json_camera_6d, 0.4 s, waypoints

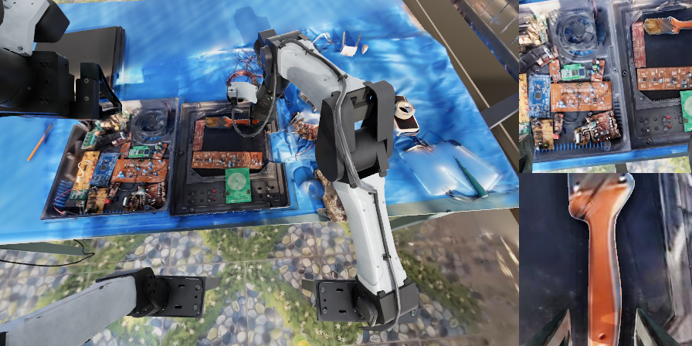R -19 -160 642, -39 38 84, 2 -91 42, 42. L -265 -102 319, 1 -4 100, 100 3 -1, 98. Camera 547, -1 -42 -91
{"right": {"position": [-0.019, -0.160, 0.642], "rotation": [-0.921, -0.183, -0.343, 0.024, -0.908, 0.419], "gripper": 0.042}, "left": {"position": [-0.265, -0.102, 0.319], "rotation": [0.034, -0.998, -0.045, 0.999, 0.035, -0.013], "gripper": 0.098}}

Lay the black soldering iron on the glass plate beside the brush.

{"right": {"position": [0.038, -0.213, 0.586], "rotation": [-0.886, -0.409, -0.220, 0.312, -0.875, 0.369], "gripper": 0.044}, "left": {"position": [-0.265, -0.102, 0.319], "rotation": [0.036, -0.998, -0.050, 0.999, 0.037, -0.012], "gripper": 0.098}}
